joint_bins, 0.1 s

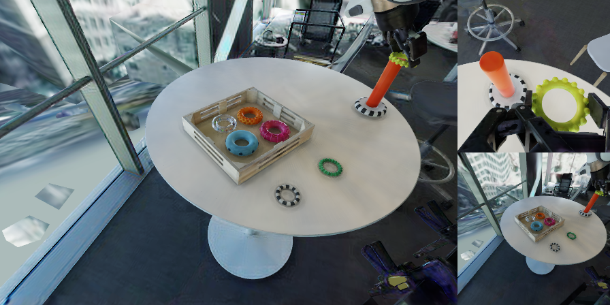R joints 6 21 -7 -102 -34 102 -51, 567 -150 240, -27 -59 -76, -91 42 -1, 66. Camera 290 524 479, 60 -34 -73, -48 -88 1

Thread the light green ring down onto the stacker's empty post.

125 132 126 134 128 129 123 134
